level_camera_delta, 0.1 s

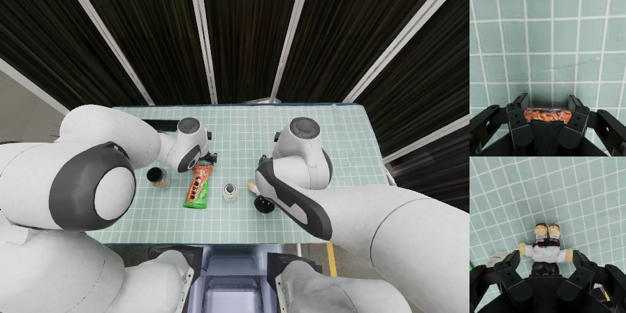R 162 712 231, 0 100 0, 96 0 -26, 85. L -145 856 322, 0 100 -1, 100 0 -5, 65. Camera 876, 0 93 38, 100 0 0

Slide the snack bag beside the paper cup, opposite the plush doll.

R500500500500500500499 L499497490500495499501
